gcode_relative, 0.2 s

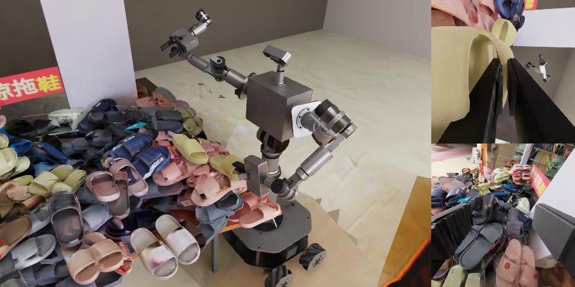R 286 -523 592, 93 2 -37, 10 -97 22, 72. L 387 250 347, 3 -98 -22, 2 -22 98, 5. Camera 1066 1092 1197, -46 -68 -56, -83 56 0

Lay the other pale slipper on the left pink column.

T1 G91 G1 X0.0 Y0.0 Z0.0 A0.0 B0.0 C0.0 S71.9
T2 G91 G1 X0.1 Y-0.3 Z-1.7 A0.6 B0.0 C0.0 S0.0
